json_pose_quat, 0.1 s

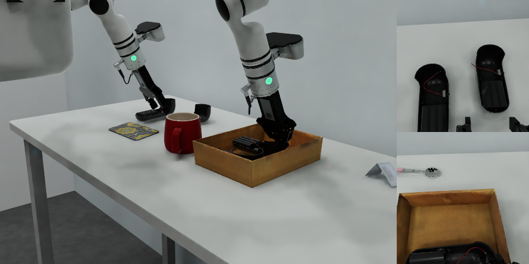R 445 -263 59, 42 -2 -91, -6 -100 0, 5. L 447 169 64, 47 -6 -88, -13 -99 0, 62. Camera -302 -812 362, 65 71 -29, 74 -68 0
{"right": {"position": [0.445, -0.263, 0.059], "rotation": [0.005, 0.976, -0.027, 0.215], "gripper": 0.005}, "left": {"position": [0.447, 0.169, 0.064], "rotation": [0.014, 0.968, -0.065, 0.242], "gripper": 0.062}}

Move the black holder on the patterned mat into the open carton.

{"right": {"position": [0.444, -0.260, 0.053], "rotation": [0.003, 0.977, -0.026, 0.213], "gripper": 0.000}, "left": {"position": [0.451, 0.155, 0.062], "rotation": [0.013, 0.969, -0.059, 0.241]}}
